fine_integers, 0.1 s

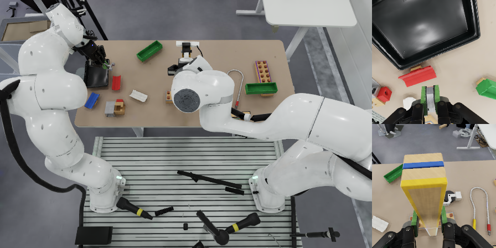R 376 2 350, 82 1 -57, 2 -100 0, 32. L 567 437 115, -6 -29 -95, 96 -26 2, 10. Camera -192 -1 1043, 41 1 -91, 0 -100 -1
37554,203,34990,-27777,-196,-14461,3188,56699,43677,11517,23241,17677,-3343,1031

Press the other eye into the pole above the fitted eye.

37566,188,35001,-27787,-206,-14458,4,55827,39988,14037,23447,15540,-4229,0
